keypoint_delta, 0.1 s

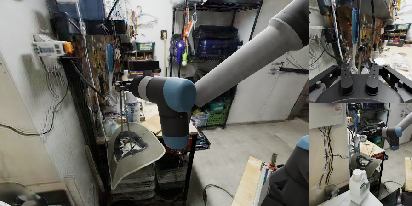R -116 159 501, -62 15 77, 78 8 62, 45. Camera 511, -1 44 90, 100 1 0

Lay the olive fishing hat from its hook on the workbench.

R491501510506500503496499496
